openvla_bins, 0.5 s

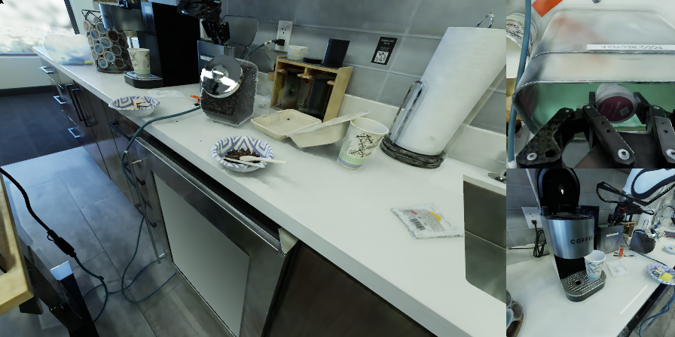R -132 -505 854, 19 58 79, -71 -48 52, 50. Camera 282, 10 -82 -56

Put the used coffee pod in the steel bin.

129 141 140 126 126 130 29
